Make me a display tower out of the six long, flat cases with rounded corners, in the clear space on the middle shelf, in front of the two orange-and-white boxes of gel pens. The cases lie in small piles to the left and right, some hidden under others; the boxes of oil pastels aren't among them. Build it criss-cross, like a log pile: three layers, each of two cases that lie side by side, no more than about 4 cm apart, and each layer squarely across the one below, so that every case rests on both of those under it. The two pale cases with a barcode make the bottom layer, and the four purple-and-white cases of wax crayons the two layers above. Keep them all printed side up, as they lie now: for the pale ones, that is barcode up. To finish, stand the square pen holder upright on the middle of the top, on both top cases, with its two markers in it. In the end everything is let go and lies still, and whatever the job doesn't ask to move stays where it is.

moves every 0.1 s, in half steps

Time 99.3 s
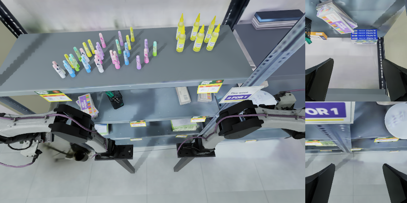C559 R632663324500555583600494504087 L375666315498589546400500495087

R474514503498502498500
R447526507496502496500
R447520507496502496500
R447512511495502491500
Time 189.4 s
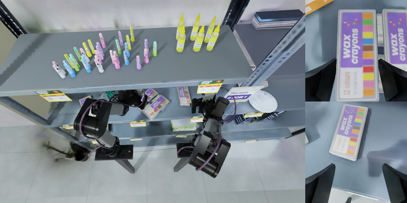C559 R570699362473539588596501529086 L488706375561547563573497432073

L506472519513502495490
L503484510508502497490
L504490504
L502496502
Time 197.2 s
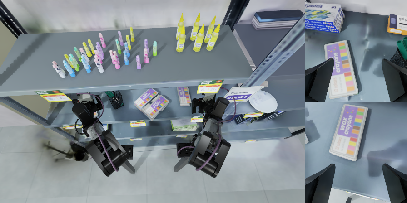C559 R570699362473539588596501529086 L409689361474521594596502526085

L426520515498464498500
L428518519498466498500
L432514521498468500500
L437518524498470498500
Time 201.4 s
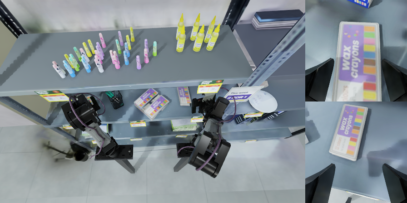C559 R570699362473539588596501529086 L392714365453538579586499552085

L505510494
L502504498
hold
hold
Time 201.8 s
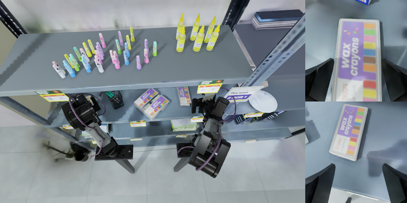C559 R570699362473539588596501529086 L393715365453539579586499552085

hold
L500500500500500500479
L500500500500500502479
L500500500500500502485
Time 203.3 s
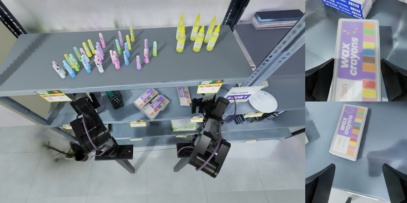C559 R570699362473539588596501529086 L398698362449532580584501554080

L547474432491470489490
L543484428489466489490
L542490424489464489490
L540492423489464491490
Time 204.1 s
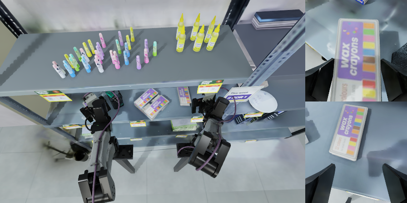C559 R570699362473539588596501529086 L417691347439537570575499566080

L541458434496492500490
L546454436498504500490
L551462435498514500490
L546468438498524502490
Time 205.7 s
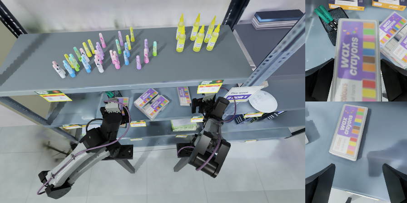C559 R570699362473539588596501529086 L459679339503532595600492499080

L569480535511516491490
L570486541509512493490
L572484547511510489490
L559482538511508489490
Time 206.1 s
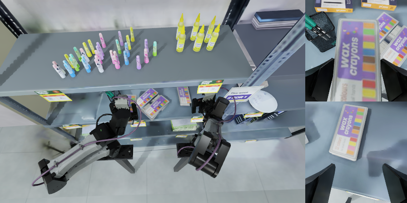C559 R570699362473539588596501529086 L468682345507532594600494495080

L562484542511508489490
L568478547511508487490
L558478540511506489490
L560486544509504491490
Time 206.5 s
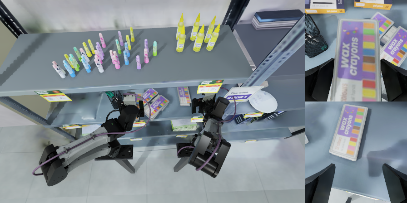C559 R570699362473539588596501529086 L476685350508534594600495493080

L566482549509502489490
L556478544511502489490
L561482550507498491490
L568466561512496485490
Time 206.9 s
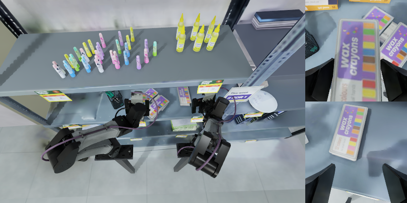C559 R570699362473539588596501529086 L482692355507538592600500493080

L565454559514494483490
L564462563512490485490
L560466562511488487490
L560470566511486489490
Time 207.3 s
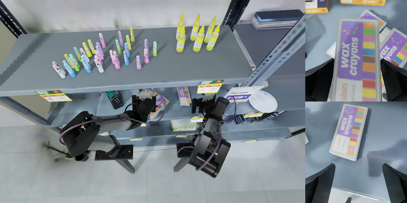C559 R570699362473539588596501529086 L491696363505540592600502494080

L549480557509486491490
L536480546509486489490
L530480539509488489490
L525478537511488491490
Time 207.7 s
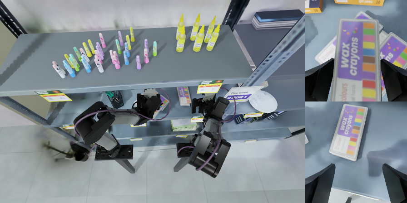C559 R570699362473539588596501529086 L496700367501541591600503497080

L523476532511490491490
L521474530511490491490
L521472530509492491490
L521472530509492491490
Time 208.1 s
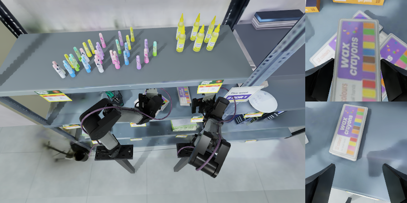C559 R570699362473539588596501529086 L497702369500542591600504498080

L519474528509492491490
L517476528509490493490
L514472523509492493490
L512466523511492491490
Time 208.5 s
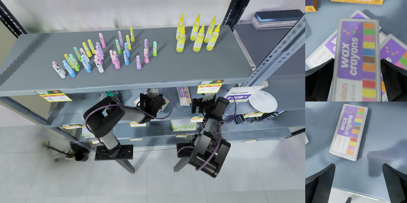C559 R570699362473539588596501529086 L499703370499542591600505499080

L510464521511492491490
L510464519509492491490
L508466519509492493490
L508466519509494493490
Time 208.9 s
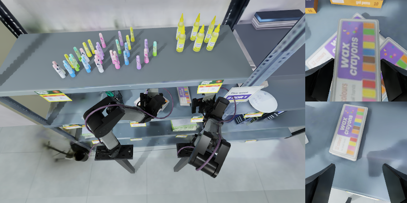C559 R570699362473539588596501529086 L499702371499540592600503500080

L505474515507494495490
L501484508504496496490
L498490504
L498494502
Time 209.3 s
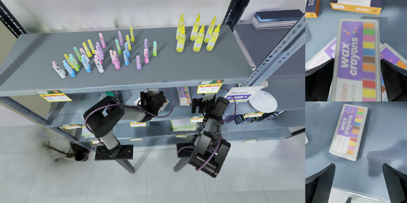C559 R570699362473539588596501529086 L500700372497538592600501502080

L500496502
hold
L502496500
L502496500
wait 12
L500510500
L500518500500498500490
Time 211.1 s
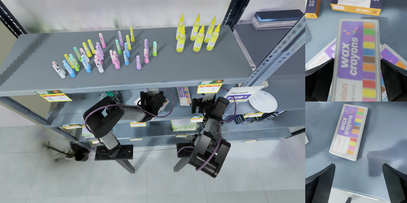C559 R570699362473539588596501529086 L500699372498538593600500502080

L500524500
L498534498498496502490
L494542497495496506490
L492548495495496508490
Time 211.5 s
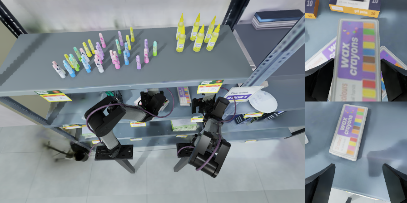C559 R570699362473539588596501529086 L501700373498537593600498503080

L493546493495498506490
L493542493497498506490
L491536493497498506490
L489538491495498508490
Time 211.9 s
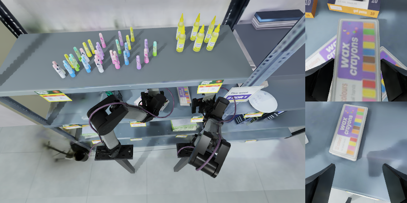C559 R570699362473539588596501529086 L502701374498536593600497504080

L487538489495498510490
L485538487493498509490
L485538487493498509490
L485538487493500509490
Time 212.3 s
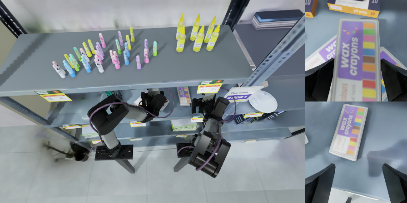C559 R570699362473539588596501529086 L502701374497536593600497504080

L485534488493500509490
L487526489495500508490
L493514493
L496506498
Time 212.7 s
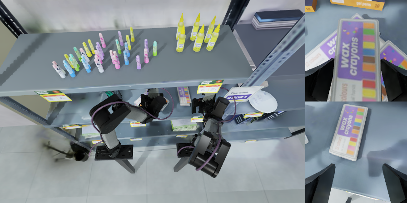C559 R570699362473539588596501529086 L500705372496538592600500504080

hold
hold
hold
L498500500500500502514
L498500500500500502507
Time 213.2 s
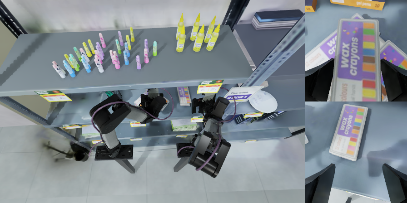C559 R570699362473539588596501529086 L500705373496538593600500505083

L498500500500500502506
hold
L498504498
L498504498
L500504498
L500504498
L500504498
L498504498
L498504498
L500504498
L499482490
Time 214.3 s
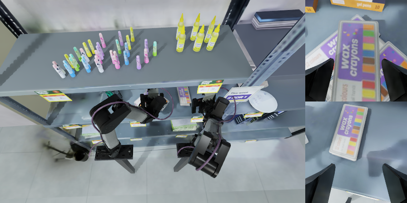C559 R570699362473539588596501529086 L500705373495537593600500505086

L500460482
R473492511502500500500 L489442473500498500500
R448484523504500498500 L477424470504494496500
R450482523506502499500 L476438480505492494500
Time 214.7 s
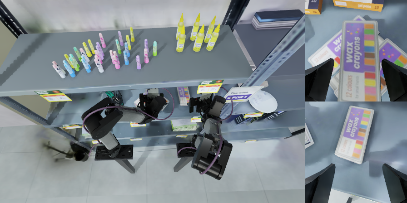C559 R564698364469539587594501533086 L499698369496537593600502504086

R460484522506510501500 L454462475502490496500
R468490521506516503500 L433486467500486500500
R462490520504516502500 L419492462502484500500
R458488520504516502500 L413488463504482498500
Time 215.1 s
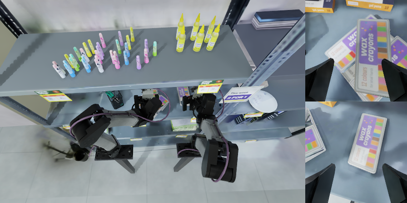C559 R554697366468538587594501534086 L490696364492537593600503507086

R462486520504518502500 L411490465506482497500
R466486521506520503500 L413492469506482497500
R464486523506520503500 L409494469506480497500
R461486524504522502500 L409494469506480497500
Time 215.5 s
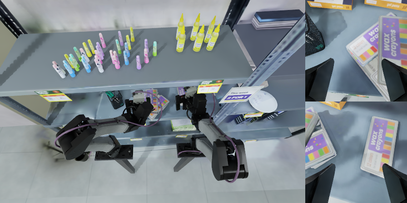C559 R545698367469540587594501533086 L478695358487535593599502513086

R463482525504522504500 L415496470504480498500
R459474526506524505500 L413500469504480498500
R455464532510526505500 L411504467504478500500
R459462530512524505500 L421508470504480500500
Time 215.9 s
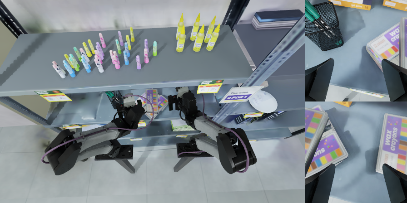C559 R535700367472543586595501530086 L465695354479532593598500522086

R455468528510526503500 L421508470504478502500
R447472527508530503500 L417510470504476502500
R453472526508526503500 L430510473502480502500
R451470525510528505500 L444508478502482502500
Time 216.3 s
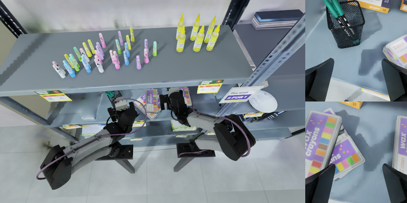C559 R525700368477545586597499526086 L455695350471529591595498531086

R449468525512530505500 L456508482500486504500
R440470522512528505500 L460510482500486504500
R434472520511528507500 L463508484502488502500
R440476518512532505500 L467504487502490502500
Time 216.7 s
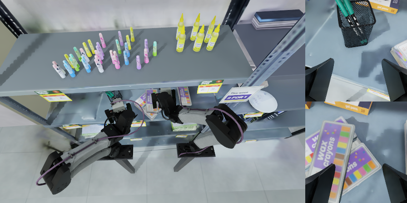C559 R513698369483543588598499520086 L451696348467528590594499535086

R442480516512530505500 L469506489500490502500
R461484512508526503500 L477504492500492502500
R479498510506524501500 L483504492500494502500
R485508509504522498500 L485504492
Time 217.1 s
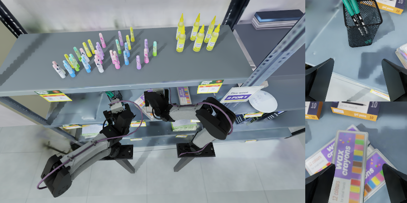C559 R504697371488540591599500513086 L449696347465528589593499537086

R485516507504518498500 L486502495
R485514505504516498500 L486500495
R487506507506514501500 L488502495
R485498509506514503500 L488500495
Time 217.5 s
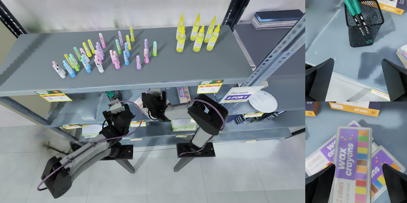C559 R502701370492541591600498509086 L448696347464528589593499537086

R485496509506512503500 L488502497
R485498509506512503500 L492500497
R485502507506512501500 L494502497
R489502505506510499500 L500500500
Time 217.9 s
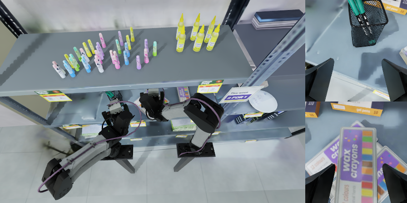C559 R500702371494541591600499507086 L447697347463528589592500539086

R493496505506510501500
R497490506506510501500
R499488508506510501500
R499492506506508501500
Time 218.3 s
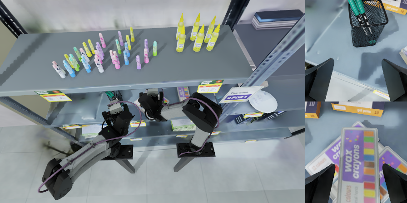C559 R499702371495540591600500506086 L446697346463528589592500539086

R502494504504508498500
R502496502504506498500
hold
hold
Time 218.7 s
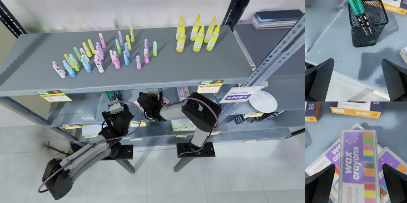C559 R499701372497538592600499503086 L446697346463528589592500539086

hold
hold
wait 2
R498510500
R498516500
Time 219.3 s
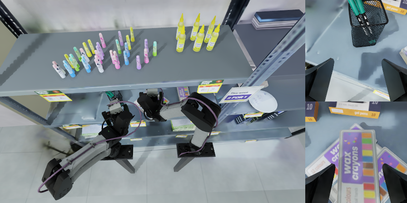C559 R499702372498539592600498503086 L446697346463528589592500539086

R498518500
R498514500
R498514500
R498518500
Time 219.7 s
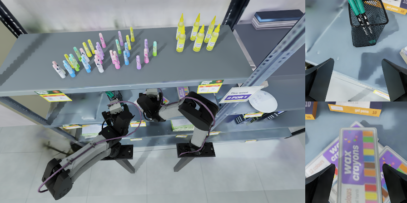C559 R499704372498539592600498503086 L446697346463528589592500539086

R502520498
R504516496
R505512494
R507510495
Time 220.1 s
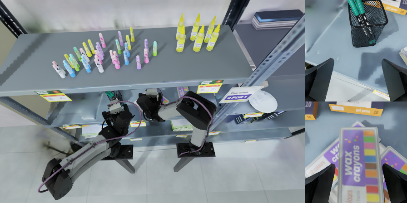C559 R498705373498538592600499502086 L447697347463527589592499539086

R507512493
R509512493
R509512493
R507512493
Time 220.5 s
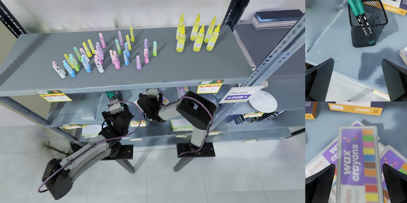C559 R499705372498538592600499503086 L447697347463527589592499539086

R504508496
hold
hold
hold
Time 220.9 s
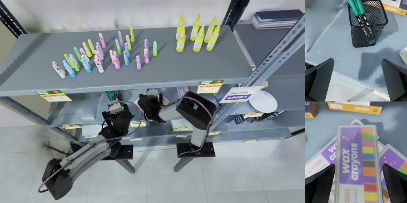C559 R499706372498538593600499503086 L447697347463527589592499539086

hold
R500502498498500500479
R500502500498500500479
R500502500498500500486
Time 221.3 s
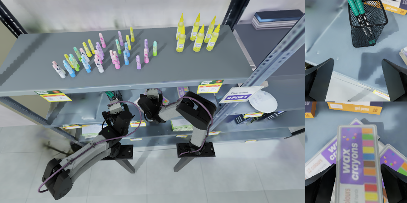C559 R499706372498538593600499503080 L447697347463527589592499539086

R500502500498498500486
R500502498498498500486
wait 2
R500486498
R500470498
R496442496500496500490
R493416491502492502490
R476398500509480511490
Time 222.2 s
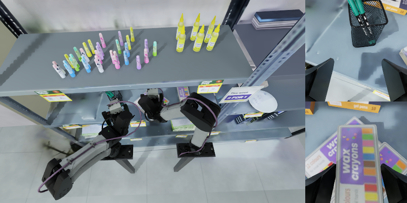C559 R500703370496541591600498505080 L447697347463527589592499539086

R457388506518470522490
R453414504517460516490
R462444498513454509490
R467466491510448503490
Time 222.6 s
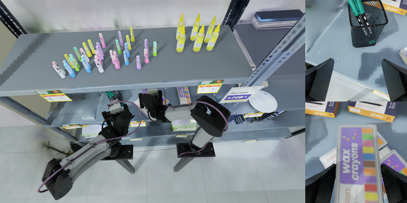C559 R495697368477540589597502524080 L447697347463527589592499539086

R471468491510446501490
R465460491512444505490
R459452488513442507490
R455444490515442512490
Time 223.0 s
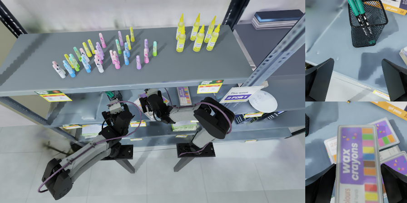C559 R494701364458545579588500547080 L447697347463527589592499539086

R455438492519440514490
R460446496519452514490
R466456497519462514490
R470462499517472514490
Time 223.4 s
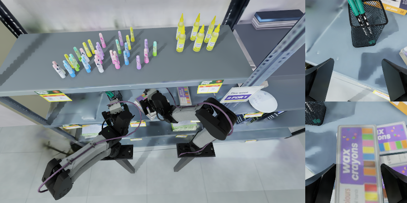C559 R492702361443546568577501564080 L447697347463527589592499539086

R476464504517478512490
R481466510515484512490
R483472512515486510490
R485478513513488509490
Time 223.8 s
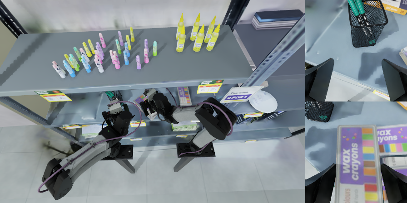C559 R491703360438545564572502569080 L447697347463527589592499539086

R485480511513488507490
R485474513513490509490
R485466515515492510490
R486466517515494510490
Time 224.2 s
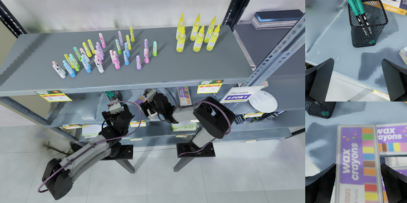C559 R490704359436546561570502572080 L447697347463527589592499539086

R488464517515496510490
R488464517515498510490
R488464517515498510490
R490468517513498509490
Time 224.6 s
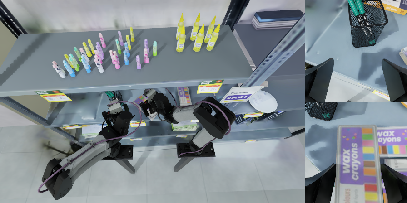C559 R490703360435544562569501572080 L447697347463527589592499539086

R493472513511498509490
R493480509507500507490
R496488504
R496494500
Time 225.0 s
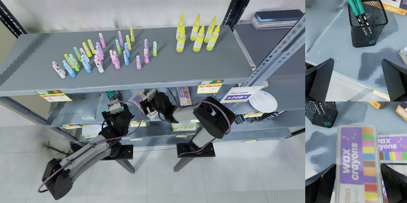C559 R489700362433539563569501572080 L447697347463527589592499539086

hold
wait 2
R500508502
R497516506500504500490
R497516506
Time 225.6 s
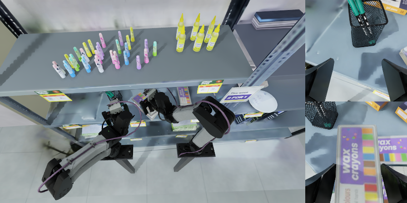C559 R488700362433538564569501572080 L447697347463527589592499539086

R500522504
R500520502
R500520502
R500522502
